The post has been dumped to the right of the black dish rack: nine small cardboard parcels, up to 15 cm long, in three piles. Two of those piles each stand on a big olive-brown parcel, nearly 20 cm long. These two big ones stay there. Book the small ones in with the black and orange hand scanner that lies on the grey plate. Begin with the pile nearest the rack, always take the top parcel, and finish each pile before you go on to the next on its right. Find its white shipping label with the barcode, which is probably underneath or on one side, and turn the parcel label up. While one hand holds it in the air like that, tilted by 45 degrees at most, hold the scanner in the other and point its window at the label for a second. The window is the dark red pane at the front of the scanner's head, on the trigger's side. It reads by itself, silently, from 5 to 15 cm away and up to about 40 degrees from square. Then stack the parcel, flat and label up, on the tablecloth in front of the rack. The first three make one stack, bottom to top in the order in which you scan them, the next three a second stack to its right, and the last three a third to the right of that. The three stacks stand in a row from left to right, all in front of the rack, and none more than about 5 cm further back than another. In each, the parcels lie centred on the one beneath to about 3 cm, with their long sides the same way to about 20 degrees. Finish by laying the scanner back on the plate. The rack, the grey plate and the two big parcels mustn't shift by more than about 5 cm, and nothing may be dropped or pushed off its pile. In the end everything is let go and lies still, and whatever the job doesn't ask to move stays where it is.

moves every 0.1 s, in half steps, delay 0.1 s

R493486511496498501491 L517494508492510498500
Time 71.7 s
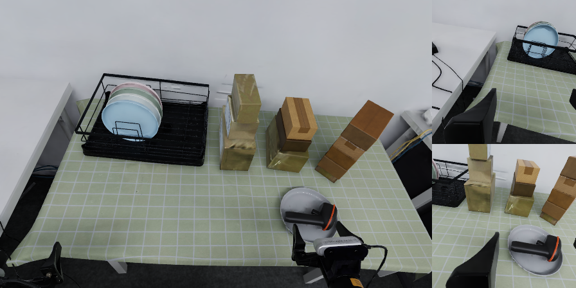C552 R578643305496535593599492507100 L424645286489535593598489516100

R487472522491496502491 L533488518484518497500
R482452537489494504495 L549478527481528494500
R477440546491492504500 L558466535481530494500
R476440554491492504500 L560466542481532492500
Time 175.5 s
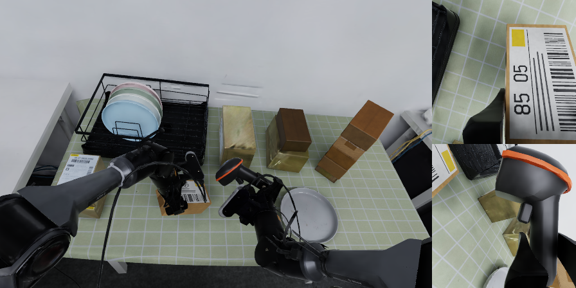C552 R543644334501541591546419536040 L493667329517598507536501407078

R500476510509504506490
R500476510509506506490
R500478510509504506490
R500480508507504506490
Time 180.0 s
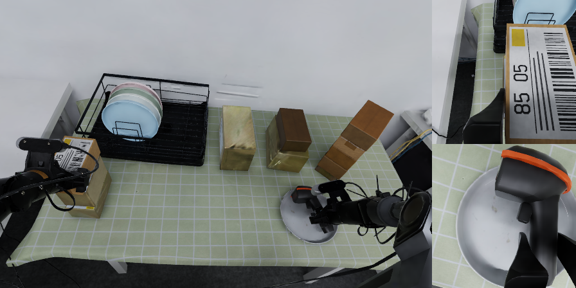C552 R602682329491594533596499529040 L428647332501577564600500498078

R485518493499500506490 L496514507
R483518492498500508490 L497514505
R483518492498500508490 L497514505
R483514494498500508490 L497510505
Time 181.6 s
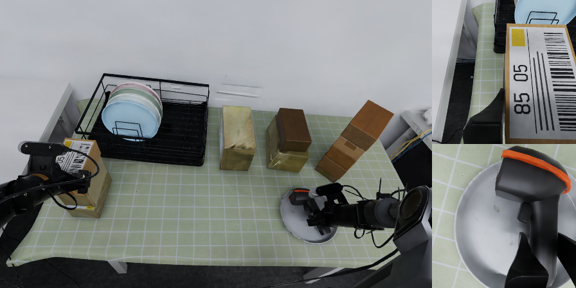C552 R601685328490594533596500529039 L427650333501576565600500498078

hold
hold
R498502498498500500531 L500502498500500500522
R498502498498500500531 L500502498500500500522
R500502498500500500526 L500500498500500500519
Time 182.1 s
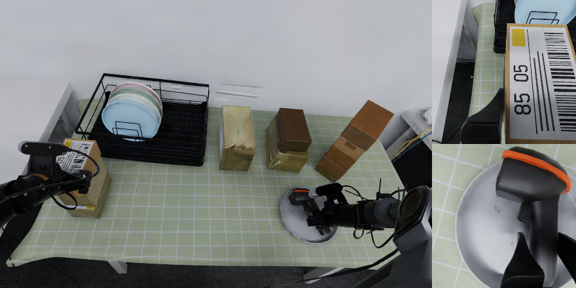C552 R600685328488594532596502528063 L428650333502576565600499499097

R504500501500498498507
R505498503
R505498503
R505498503
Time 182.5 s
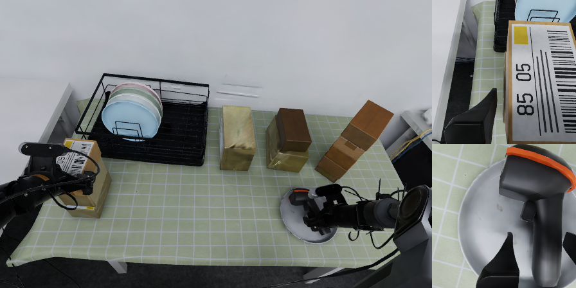C552 R600686327488594532596502529069 L428650333502576565600499499099

R503498503
R503498503
R506484501 L500488492
R507470497 L500478484
R506450493 L500466471
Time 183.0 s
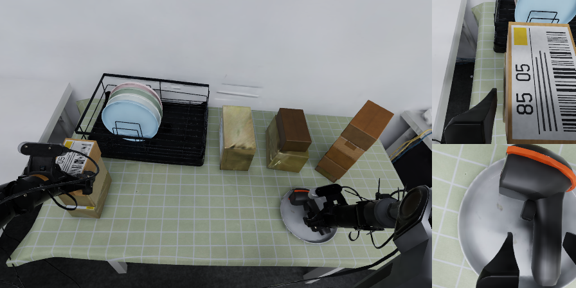C552 R601684327488594531596502529069 L427648332501575566600500498099

R506436491 L501462459
R502432500 L500458453
R500434510502504500500 L499456449
R496440528504506501530 L499456449
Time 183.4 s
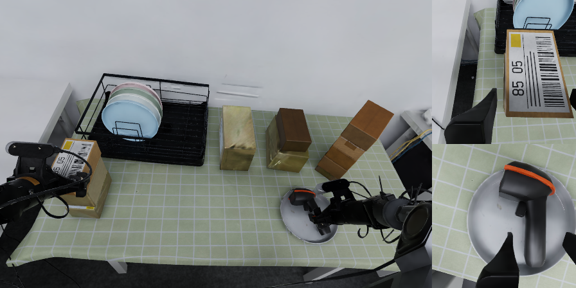C552 R601673328489594532596502528076 L427640325501575566600500498099

R491446541506506501530 L499456451
R486450552506506501517 L499456467
R485452556506506501500 L500452484
R485452558506506501500 L499466494
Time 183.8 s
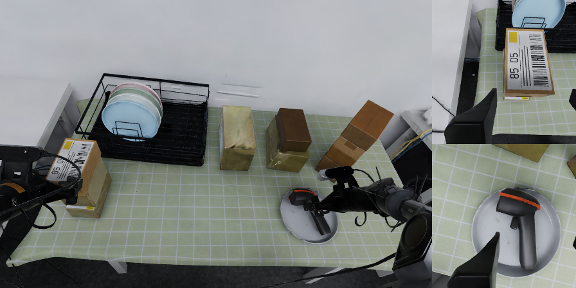C552 R600667335489593535597502525099 L427634320502576565600500498099

R485454558508506502500 L498480498
R483458558508506502500 L498492498
R483460558506508501500 L498494500
R483462558506508501500 L498494500
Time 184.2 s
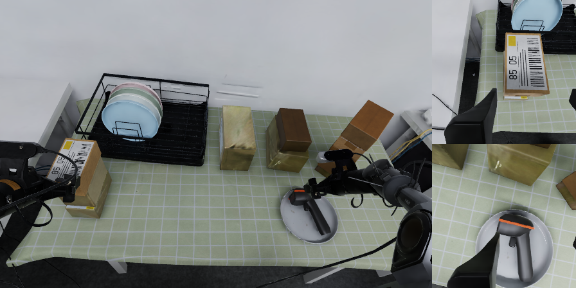C552 R597659345489591539598502521099 L427632320502576565600499498099

R485464558506508501500 L498494500
R485464558506508501500 L500494500
R483464558506508501500
R483462558506508501500
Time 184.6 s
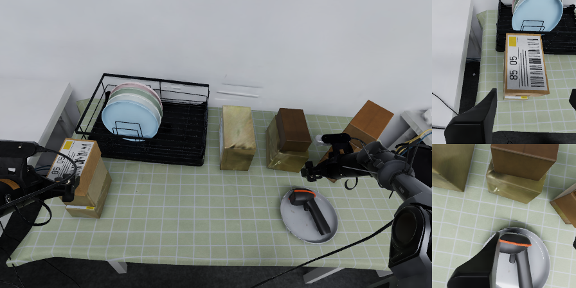C552 R595653355491590542599502517099 L427631320501576565600499499099

R483462558506508501500
R483462560506508501500
R483462560506508501500
R481462559506508499500
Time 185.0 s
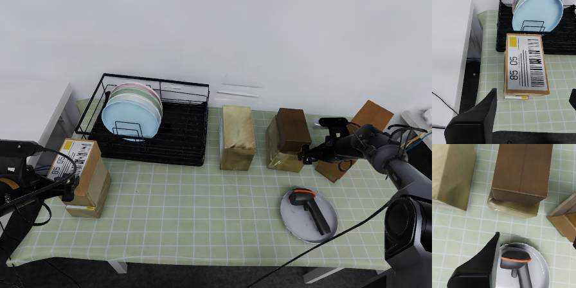C552 R593648363492589545599502513099 L427631320501576565600499499099

R481464559506508499500
R481464559506508499500
R481464559506508499500
R481464559508510500500
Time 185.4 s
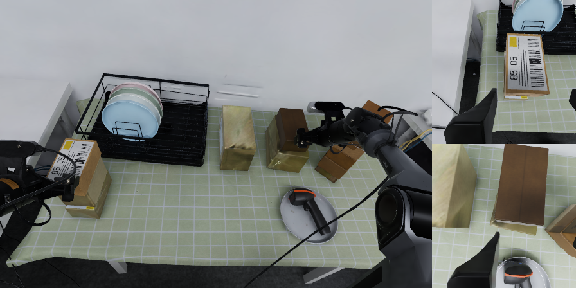C552 R590643373494588548600502509099 L427631320501576565600499499099

R481464559508510500500
R480466561508510500500
R480468561506510499500
R486478544504506501500
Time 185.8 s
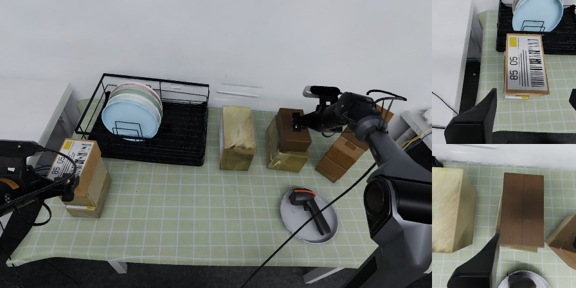C552 R587638383497586551600501503099 L427631320501576565600499499099

R489488539502504500500
R489496539500504500500
R489498539
R490496526
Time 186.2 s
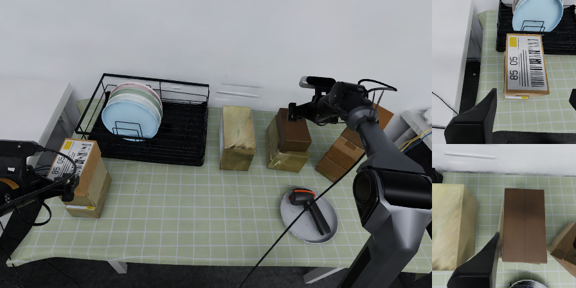C552 R586638389498586551600501501099 L427631320501576565600499499099

R492504517498502500500
R495508513
R495510511496500499500
R498512510
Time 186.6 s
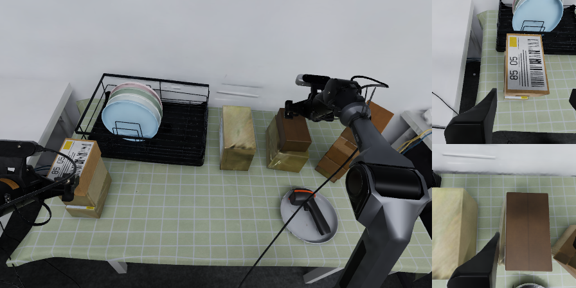C552 R585640392499588548600501500099 L427631320501576565600499499099

R498510510496500499500
R495508511
R496506509
R496502507
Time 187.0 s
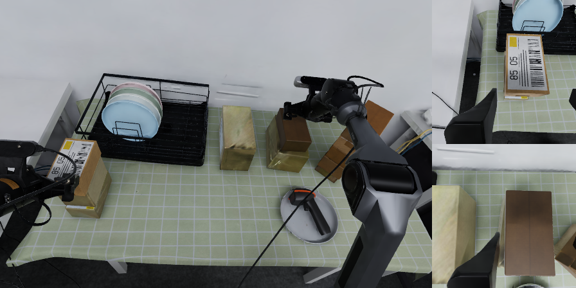C552 R585643392499589546600501499099 L427631320501576565600499499099

R497496505
R497492505
R497492505
R497492505
R495492505
R497492505
R497492505
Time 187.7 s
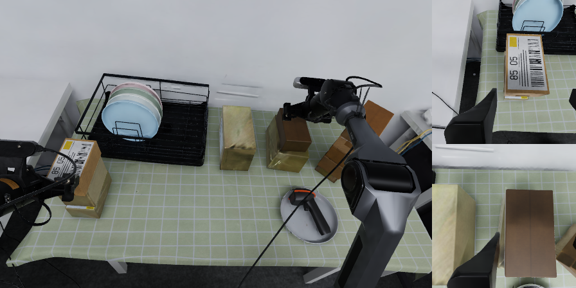C552 R585643392499589546600501500099 L427631320501576565600499499099

R499494504
R499496504
R500496502
hold
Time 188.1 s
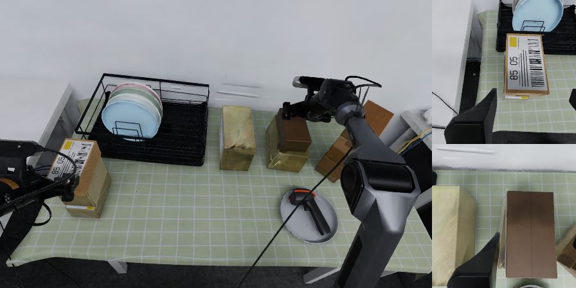C552 R585643393499588547600501500099 L427631320501576565600499499099

hold
R503514507494500499500 L518498504496498489500
R504530511490498500500 L536494506491496475500
R502540511488498499500 L556492508487494464500
R502548502485500501500 L570496509483492457500
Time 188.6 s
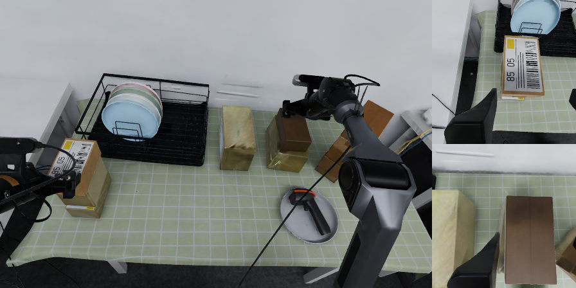C552 R585645395499589546600501500099 L430629321506577564600491501099

R500540500485500501500 L576498509482492453500
R500530498487500501500 L578498509480492452500
R498524498490498500500 L578496509480492452500
R499522496492498500500 L578494509478492452500
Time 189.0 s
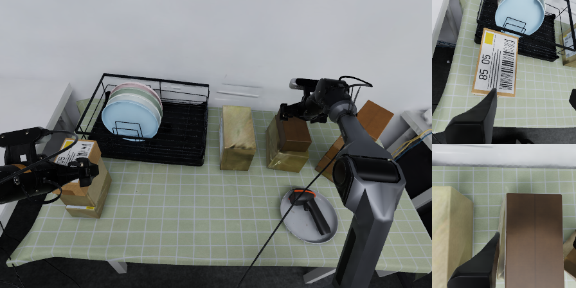C552 R585649397499591542600501500099 L442627323522578558594468507099

R498526498490500500500 L578494509478492452500
R498530500490500500500 L578494509478494452500
R498542502485500501500 L578494509477494454500
R499552504484500500500 L579494512477494454500
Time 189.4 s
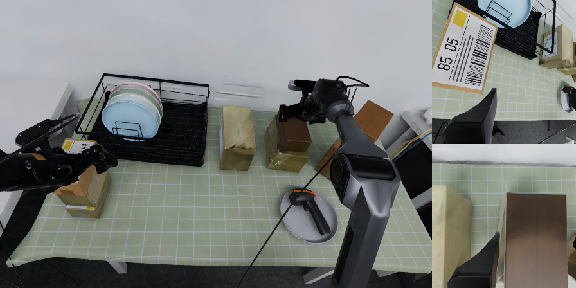C552 R585653398499592539600501500099 L454625325541576551582445517099

R499556506483502502500 L579494512477494454500
R499554504483502502500 L577494511477494454500
R498538500487502501500 L577492511477494454500
R499522494489500502500 L577490511476494454500
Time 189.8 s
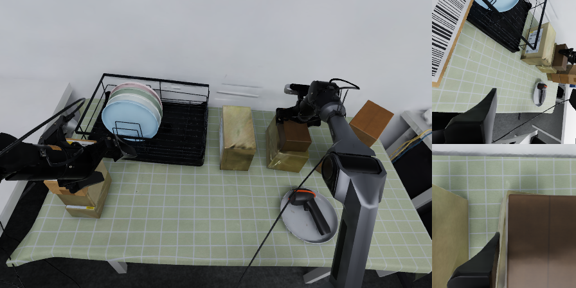C552 R585660400499594534600501499099 L466623327556570545565430528099

R498512491494500501460 L577490511476494454500
R498508491494500501460 L577488511475494456500
R498508491496500501460 L577488511475494456500
R498508491496500501460 L577488513475494456500
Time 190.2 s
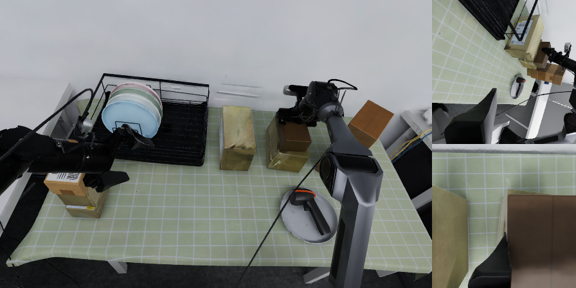C552 R585660400499594533600501499078 L476621329568561541549421538099

R499492494500500500460 L577488513475494456500
R497474493506500501460 L577488513475494457500
R492458488511502507490 L575486515475494457500
R484442488516506512490 L574486517476494460500
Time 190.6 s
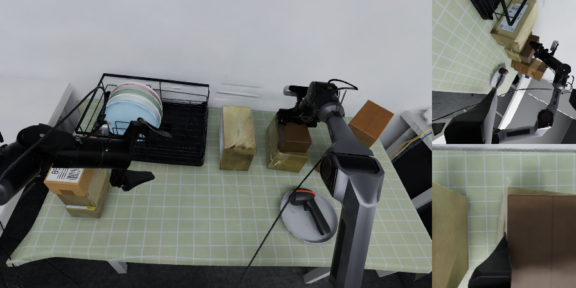C552 R585659398499595532600501499078 L487619331579550536529418550099

R469436485518512522490 L574488518478494462500
R458438478515518534490 L571490520477494464500
R449448470511522541490 L566498525482494471500
R446454467509524543490 L563504528486494479500
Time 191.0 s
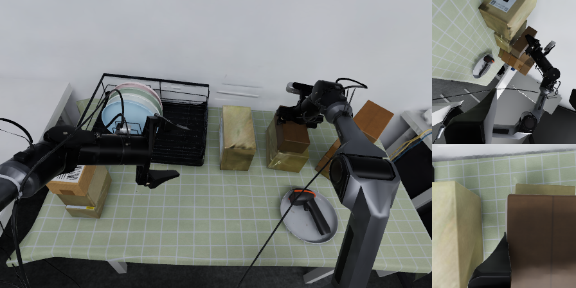C552 R579652393489592537598515492078 L498617335586539534512421560099

R448458466506526544490 L557510527492496488500
R450460466506526544490 L550514523495498493500
R450460466506526544490 L531512517
R450460466506528544490 L518510510
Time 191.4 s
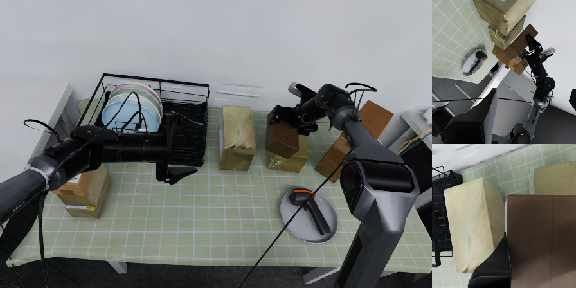C552 R568648384471587539589540477078 L506618338587536534507422562099

R450460468505528544490 L507506506
R450460468505528544490 L505504503
R448460468503528544490 L506504501
R448462468503528544490 L506504501
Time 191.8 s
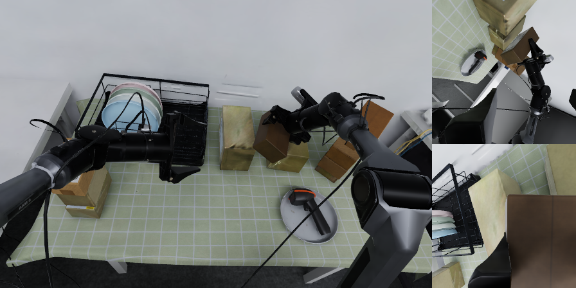C552 R561645378460581542576556466078 L507618339587535535507422563099

R444462467503528544490 L504504501
R444462467503528544490 L502504500
R442462467501528543490
R444462465501528543490
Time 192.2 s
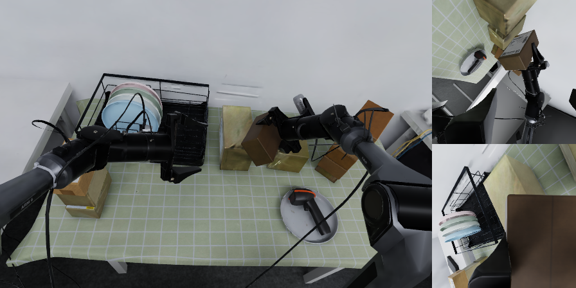C552 R551641370448571548553571454078 L507619339587535535506422563099

R446464465499528543490
R446466465497528542490
R446466465497528540490
R447468464495528540490
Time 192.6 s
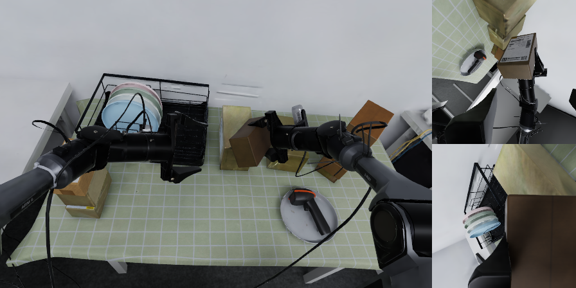C552 R542638362441561553531578445078 L507619339587535535506422563099

R466474478498520528490
R471476481498520526490
R473476482498520526490
R475478482497520524490
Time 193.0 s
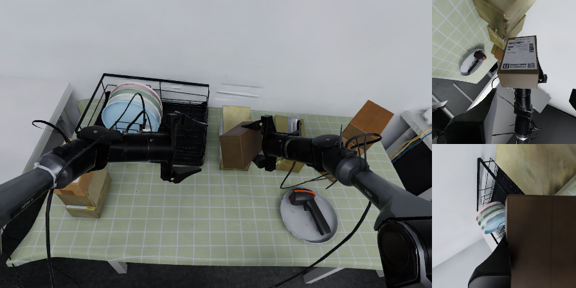C552 R537636359439555558515579441078 L507619339587535535506422563099

R480480487498512518490
R484482490498510516490
R486482491499510514490
R488484491499510514490
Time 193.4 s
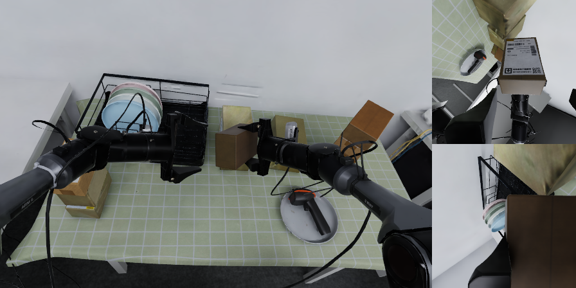C552 R533635356438551560505579438078 L507619339587535535506422563099

R488484491499510512490
R488484491499510512490
R488484491499510512490
R490484492499508512490
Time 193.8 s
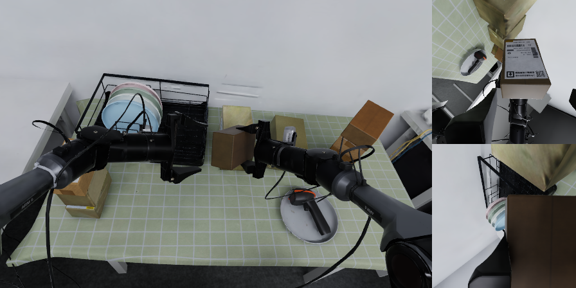C552 R531634354438549561498578437078 L507619339587535534506422563099

R495486497502506509490
R498486500503504505490
R502488500
R502488500
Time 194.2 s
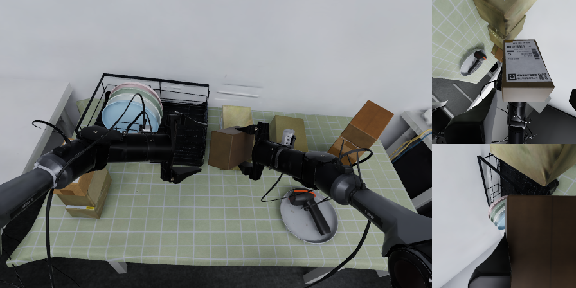C552 R530633353438547562495577437078 L507619339587535534506422563099

R502490500
R502490502
R502492502
R500494500
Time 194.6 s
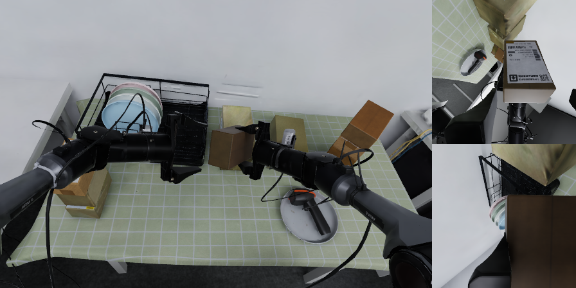C552 R530632354438546563494578437078 L507619339587535534506422563099

hold
hold
hold
hold
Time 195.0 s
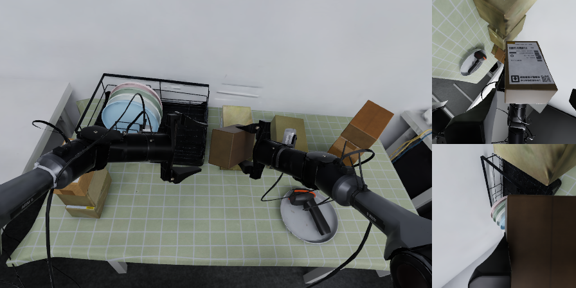C552 R530632354438546564494578438078 L507619339587535534506422563099

L515498499
L527496498
L531496501
L525492506
L519492508
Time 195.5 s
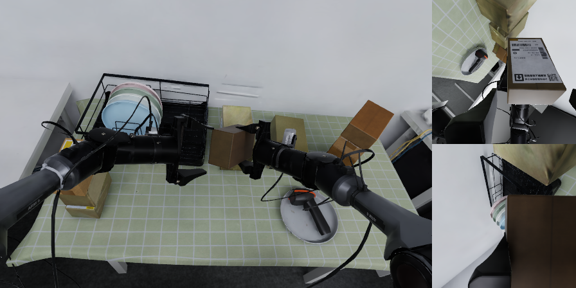C552 R530632354438546564494578438078 L511620338587536533508423563099

L514494509
L514496511
L514496511
L524498513
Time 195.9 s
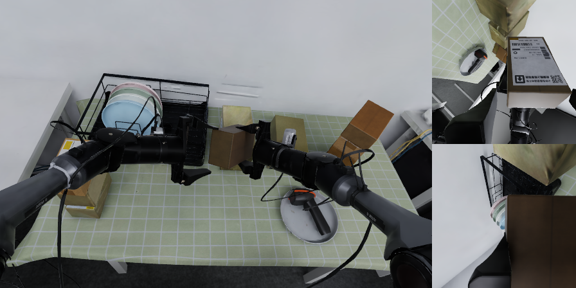C552 R530632354438546564494578438078 L514621339587536534508423563099

L535500518501498496500
L541504519
L539504519501500494500
L531502517
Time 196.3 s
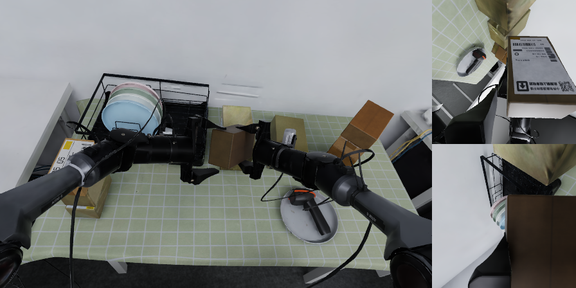C552 R530632354438546564494578438078 L520623341588535533506423564099

L523496515
L520494513
L518494512503500497500
L518494512
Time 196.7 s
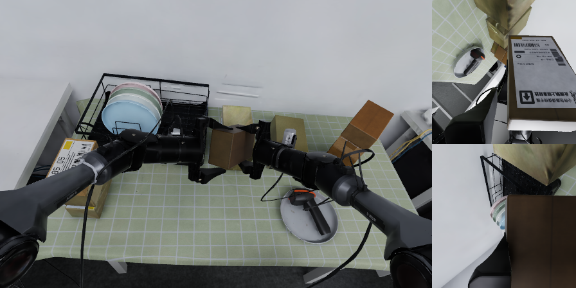C552 R530632354438546564494578438078 L524624343588534533506423564099

L516496512
L516494510
L512492509
L509490506503500497460
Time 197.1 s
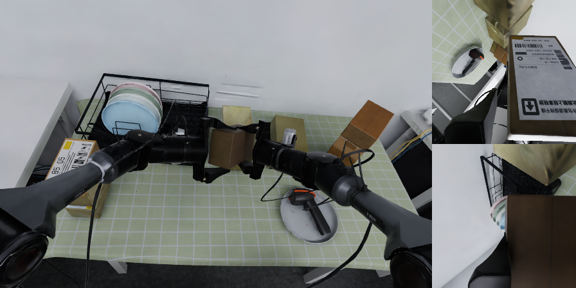C552 R530632354438546564494578438078 L526625343588534533506423564099

L503490505503500497460
L504492501500500498460
R500496502 L502494500500500498460
R500496502 L502494500500500498460
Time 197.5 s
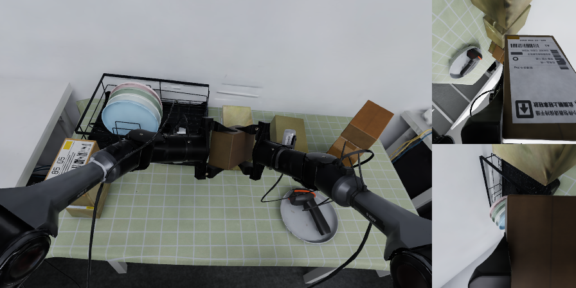C552 R530633353438547563495578437078 L526625344588533534505423563080

L502494500500500500460
R500496502 L502494500
L502496500
L502496500
hold
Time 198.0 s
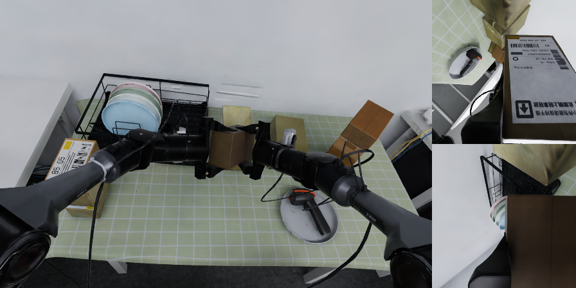C552 R530632353438546564495578438078 L526624344588533534505422563080

hold
hold
hold
hold
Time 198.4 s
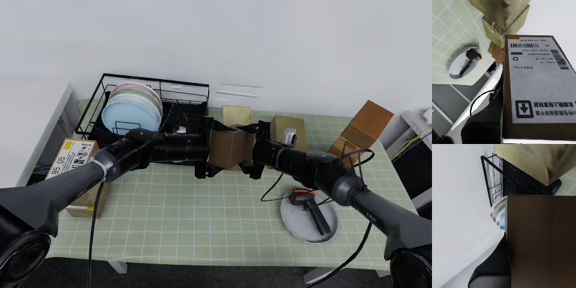C552 R530632354438546564494578438078 L526624344588533534505422563080

R498502500500500500523
R498502500500500500523
R498502500500498500518
L498496502
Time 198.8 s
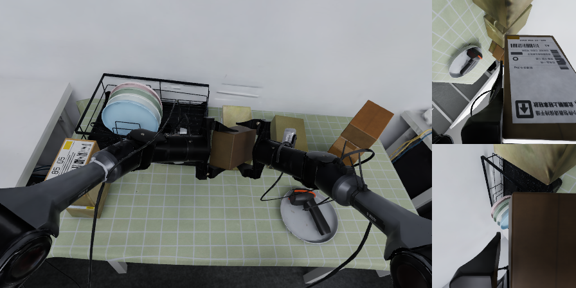C552 R530632354438546564493578438099 L527625344588533533504424565080

R500504498 L495494503
R502506500 L495494503
R502506500 L495496503
R502504500 L496496501
